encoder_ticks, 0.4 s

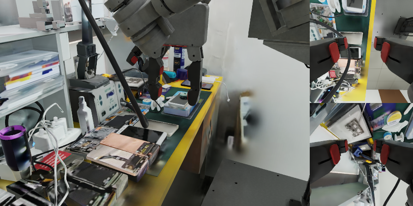R joints 28 97 76 83 87 50 43, 586 -106 142, 34 58 -74, -91 40 -11, 106. L joints -152 -97 158 -111 -70 122 -25, 290 155 132, -1 0 -100, -100 -8 1, 106. Camera -9 860 438, 43 -81 -39, -88 -47 0
2365,3152,2907,2996,3039,2618,2536,106,319,942,3846,781,1252,3433,1767,106

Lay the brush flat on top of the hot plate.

2386,3181,2748,2966,2854,2811,2598,106,319,939,3848,777,1251,3433,1760,106
